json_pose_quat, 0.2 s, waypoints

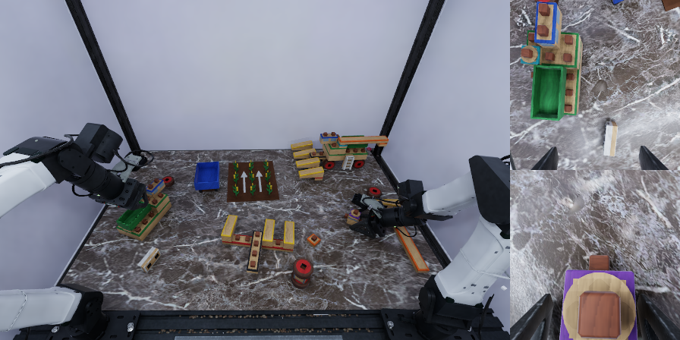R 310 -330 13, 39 66 -65, 85 -52 -2, 63. L 240 331 201, 39 -10 -91, -26 -96 0, 63. Camera -179 3 660, 76 1 -65, 0 -100 -1
{"right": {"position": [0.310, -0.330, 0.013], "rotation": [0.213, -0.793, -0.441, -0.362], "gripper": 0.063}, "left": {"position": [0.240, 0.331, 0.201], "rotation": [0.026, 0.969, -0.131, 0.207], "gripper": 0.063}}

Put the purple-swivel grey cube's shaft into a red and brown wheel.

{"right": {"position": [0.312, -0.330, 0.014], "rotation": [0.214, -0.792, -0.441, -0.364], "gripper": 0.064}, "left": {"position": [0.241, 0.331, 0.201], "rotation": [0.025, 0.969, -0.129, 0.208]}}
